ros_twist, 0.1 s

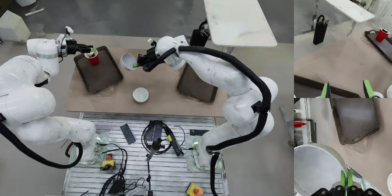R 411 95 250, -6 80 -60, 8 -59 -80, 4. L 517 380 268, 43 -80 -42, -68 -59 43, 55. Camera -208 14 1062, 44 0 -90, 4 -100 2

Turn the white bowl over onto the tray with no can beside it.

right_twist: {linear: {x: 0.038, y: -0.044, z: 0.139}, angular: {x: 0.68, y: 0.09, z: -0.13}}
right_gripper: {position: 0.000}
left_twist: {linear: {x: -0.053, y: -0.046, z: 0.050}, angular: {x: -0.40, y: -0.46, z: -0.29}}
left_gripper: {position: 0.056}
